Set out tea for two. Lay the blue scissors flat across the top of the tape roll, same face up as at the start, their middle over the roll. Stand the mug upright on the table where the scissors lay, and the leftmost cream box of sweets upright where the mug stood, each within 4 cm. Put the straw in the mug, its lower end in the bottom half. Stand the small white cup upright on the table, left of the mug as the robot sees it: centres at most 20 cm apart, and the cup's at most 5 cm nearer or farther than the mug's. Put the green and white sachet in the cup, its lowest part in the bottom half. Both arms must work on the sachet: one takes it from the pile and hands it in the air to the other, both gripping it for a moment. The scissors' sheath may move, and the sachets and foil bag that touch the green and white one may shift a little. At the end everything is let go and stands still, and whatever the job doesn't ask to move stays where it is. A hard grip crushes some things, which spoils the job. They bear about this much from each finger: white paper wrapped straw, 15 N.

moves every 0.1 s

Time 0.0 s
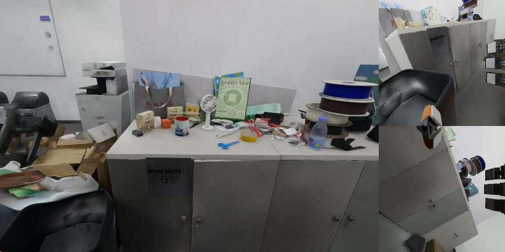C521 R606646319503538593400504502114e604643228 L392641341503535594594466510121e357627269 E500521

R492492501497497498500 L500488501500500500491 B500500501
R484486500494493496500 L501475502501500500491
R475478499491489493494 L502469503e484487505
R471473500489487492494 L502470503e478484502
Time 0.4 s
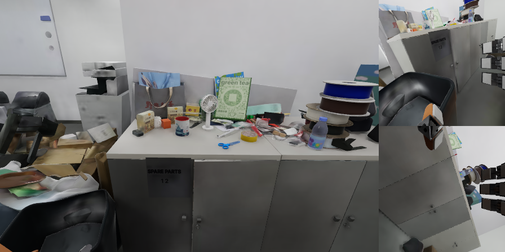C521 R598637321496546589401510490108e611641222 L391633341502536593594467511112e353624271 E500521

R469471501489486492500 L500470503
R469472501489487492500 L501470503
R468473501489487492494 L502470503501501499495e482483506
R468472501488487492493 L502469503501501499495e478480503
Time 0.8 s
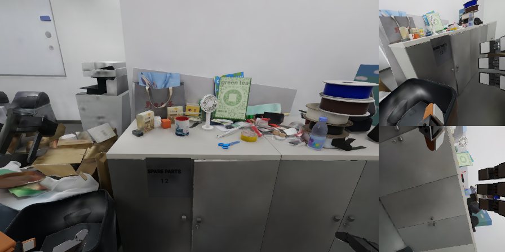C521 R584623322486559579406519470102e623635212 L391621343502536593594467510107e347618274 E500521

R469473501488487492500 L500470502
R468473501489486492500 L501470502
R468474502488486492494 L501470503
R468473502488486492494 L501470503e486481507
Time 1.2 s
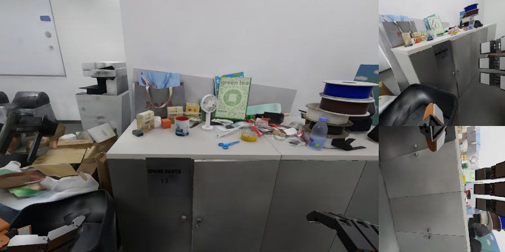C521 R571609323481573566417523450095e628629205 L391609343503536593594466510107e343611277 E500521

R468474501488486492500e441481432 L501470503501500499496e485479505
R468473501488487492495e346465399 L501470502
R475484504491492489493e388467442 L501470502
R484499504489495491500e442467476 L501481501
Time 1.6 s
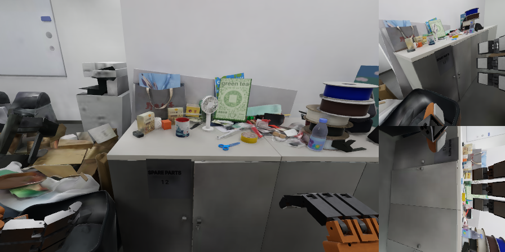C521 R562604320478581555430525434088e603627180 L395605340503535594594466510102e342610275 E500521

R499500501492499494500 L501492501
R485489500495494497500 L501486501e496476493
R485487499493494497500 L501486501e495475492
R479485501496493497500 L501481501
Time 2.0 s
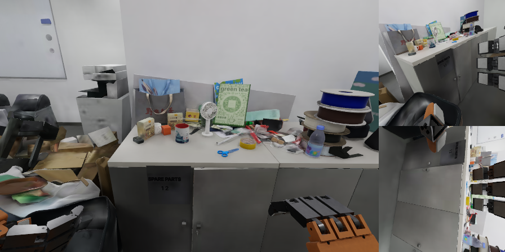C521 R557606325480586547434524429088e600624184 L394606345503535594594466510102e340607278 E500521

R485489500495494497500 L501486500
R493493497493496497500 L501493500
R484488500495494497500 L501486501
R484489500495494498500 L501486501
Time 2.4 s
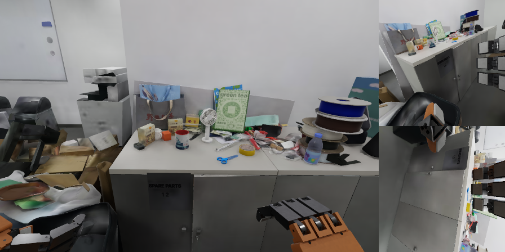C521 R552614324481589541440522423088e602629185 L394614344504535593594466509102e340612274 E500521

R495494497493497497500 L501492501
R485487500496494497493 L501485501500501500495e497475494
R485487499493494496493 L501486500500501500495e497474494
R480486501495493497500 L501481501
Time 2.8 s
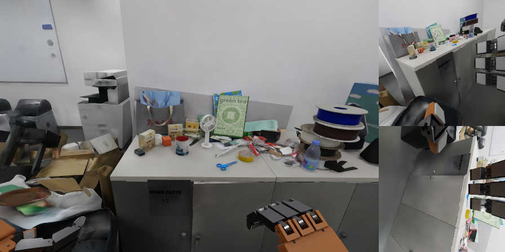C521 R545617325482592535447520418081e603630190 L391618345504534594594466509097e338612272 E500521

R484488500495494497500 L501486501
R494493497493497497500 L501492501
R485488499495494497500 L501485501
R485487498493494496500 L501486500
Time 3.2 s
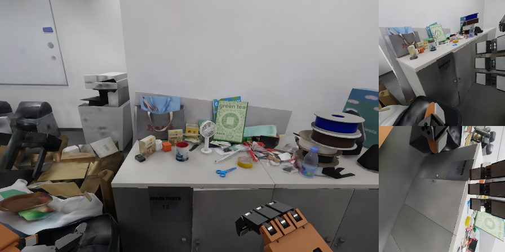C520 R545624327484595527454517413080e610634196 L396625345503536593594467510097e343615271 E500521

R479484501495492497500 L501481501
R484487499494493497500 L501485501
R494493497494497496500 L502492501
R485488499494495496493 L501485501
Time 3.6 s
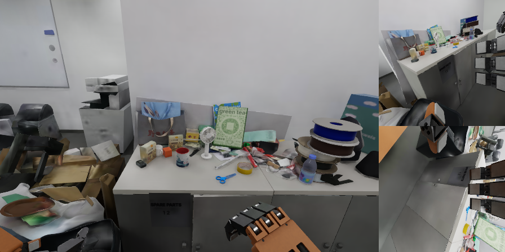C521 R539631329488598518462512408076e611641205 L396634347503535593594467509097e344619271 E500521

R485487498494494496493 L501485501
R480484500495493496500 L501480502
R485486498493494496500 L501485501
R485487498493494497500 L502481501501500499496
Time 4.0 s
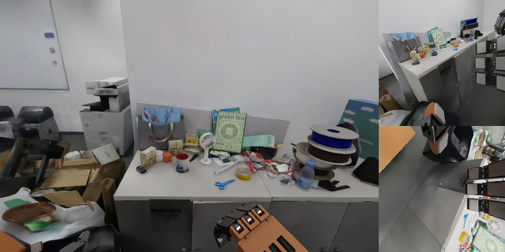C521 R528628329492599511470508405073e607639213 L391631347503535594594467509094e340614269 E500521

R490492497495495497500 L501485501
R488490498494494496500 L501481502e498477500
R490494498496496498500 L501486501e497484500
R496498497 L502492501
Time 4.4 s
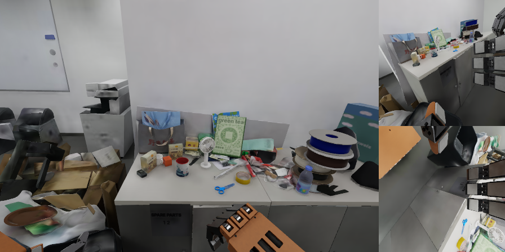C521 R529635327495600506476504403073e612646218 L395638343503535593594466510092e343619265 E500521

R498503497 L501498501
R498504496 L501498500
R498503496 L501498500
R498503497 L502498501
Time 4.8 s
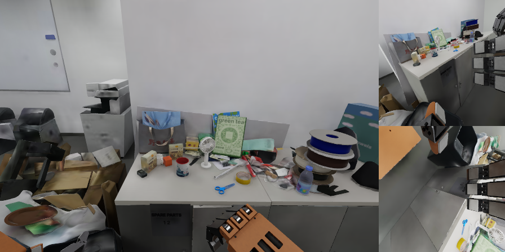C521 R529635327495600505476504403073e612645218 L395637343503535593594466510092e343619265 E500521

R499502498
R499501498
hold
hold
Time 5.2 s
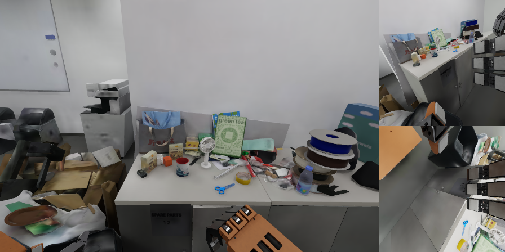C521 R528636326495600505476504403073e612645218 L395637343503535594594466510092e344619265 E500521

hold
L500500501e500499500
L502502504502500502500e500499501
L504504509504500504500e500498503
L506507515506500506500e501498505
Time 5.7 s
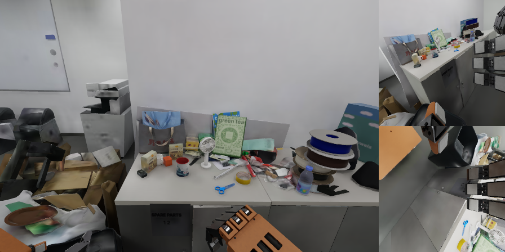C521 R528636326495600505476504403073e612645218 L396639346502531595595469508092e344619266 E500521

L507509519508501507500e501497506
L508510523511501509500e501497507
L509510526513502511500e502496507
L509511529515503513500e502495509
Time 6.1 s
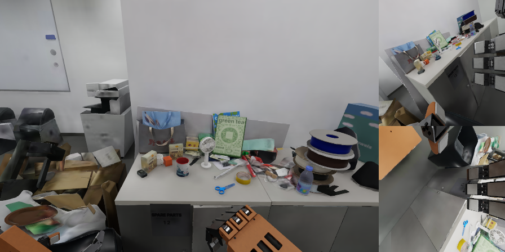C521 R528636326495600505476504403073e612645218 L400643356502514599598482501092e344617269 E500521

L510510532518504514500e502495510
L511507533520506516500e502494510
L512505534522508518500e502493511
L514501535525511519500e502492512
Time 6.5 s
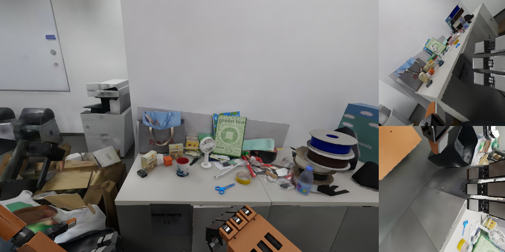C521 R528636326495600505476504403073e612645218 L404646369510488599599504490092e345615272 E500521

L516496534527514521500e502491512
L518493533529516522500e502490512
L522487531530518524500e501489512
L525484526531520525500e501489512
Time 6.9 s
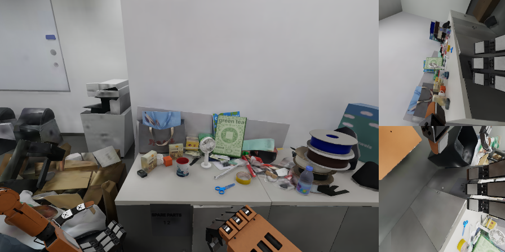C521 R528636326495600505476503403073e612645218 L414642383548456576584548475092e346611278 E500521

L530480521533524526500e501488512
L533479515533525528500e501487512
L537478510533527529500e501486513
L540478503533529530500e501486512
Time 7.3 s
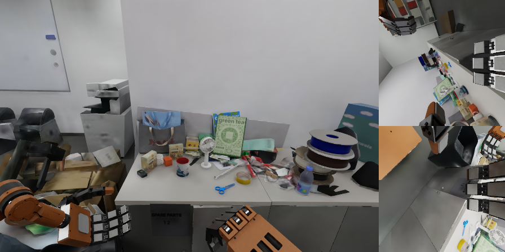C521 R528636326495600505476503403073e612645218 L430634388588460525545587482092e346606283 E500521

L538480497532529530500e500486511
L538484491532529531500e500485511
L537488487531528532500e500484510
L534490484531528532500e500484510
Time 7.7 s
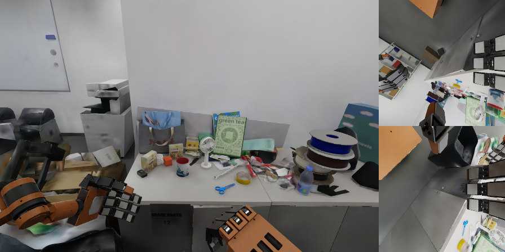C521 R528636326495600505476503403073e612645218 L446629384596507472498598518092e346600287 E500521

L531493481531529532500e499484509
L527497479530527531500e499485508
L523500479528525530500e499485507
L518501481527524529500e499485507
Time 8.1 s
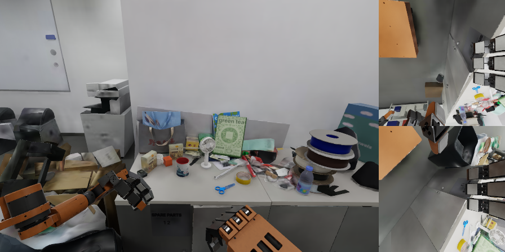C521 R528636326495600505476503403073e612645218 L456628376569556454474578557092e346594290 E500521

L516501481526523527500e499485506
L513502482525521525500e499486505
L509503485523518522500e499487504
L506502488520516519500e499489503
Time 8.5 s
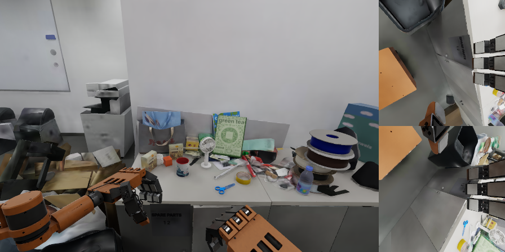C521 R528636326495600505476503403073e612645218 L462630368523592469476537590092e346588293 E500521

L505501489518514517500e499490503
L504501491515511514500e500492503
L502501493512509511500e500494502
L501501495508507508500e499495501
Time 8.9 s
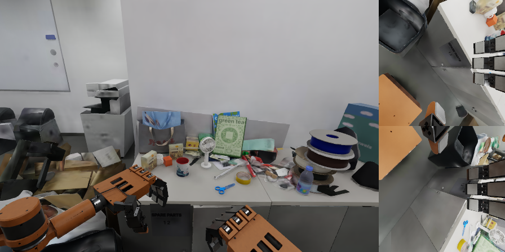C521 R528636326495600505476503403073e612645218 L464630364500599486487514598092e345585294 E500521

L501500498505504505500e500497501
Le500499501
hold
hold
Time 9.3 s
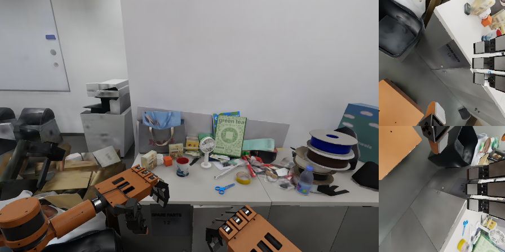C521 R528636326495600505476503403073e612645218 L464630363497599489489510599092e345585294 E500521

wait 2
B505499500
B510499500
B515498500
B518498500
B519497499
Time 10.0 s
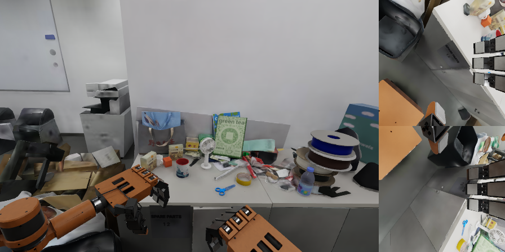C521 R528635330495600505477503403073e612644222 L464629367497599489489510599092e345583297 E500521

B519497499
B520496499
B520496500
B520496500
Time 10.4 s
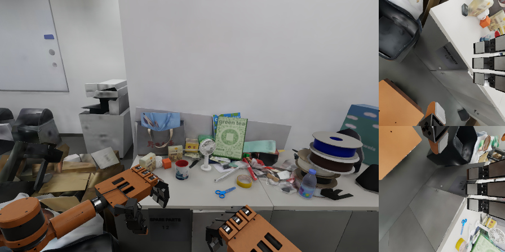C521 R529637329495600505475503403073e611647219 L465632367497599489490510599092e346586298 E500521

B520496500
B520497500
B519497500
B519497500
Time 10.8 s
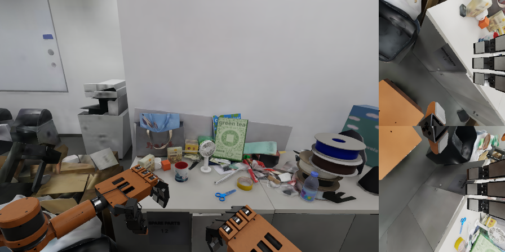C521 R528634329495600505476503403073e611644221 L463629366497599489489510599092e345583296 E500521

B519496499
B520496499
B520496499
B520497500
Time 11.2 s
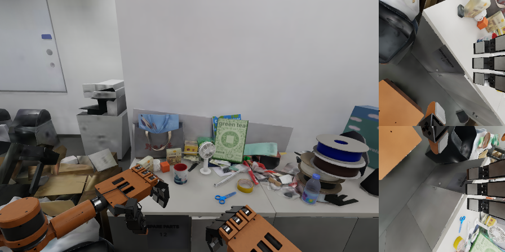C520 R528635330495600505476503403073e612645221 L463630366497599489489510599092e345584296 E500521

B520497500
B520497499
B520496499
B520496500
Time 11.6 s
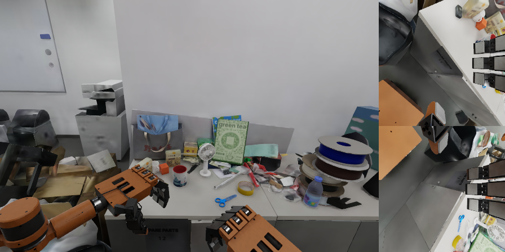C521 R529634328495600505476503403073e612644220 L464629366497599489489510599092e346583296 E500521

B520496500
B519497499
B519497499
B519497499
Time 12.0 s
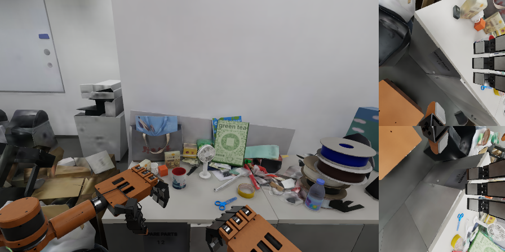C520 R527633330495600505476503403073e611642221 L463628367497599489489510599092e344582298 E500521

B520496500
B520496500
B520496500
B520496500
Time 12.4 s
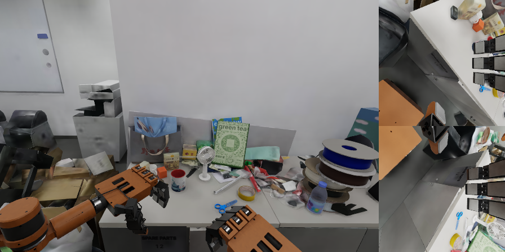C521 R524634332495600505476503403073e607644223 L460629369497599489489510599092e341583300 E500521

B520497499
B520497499
B520497500
B519496499
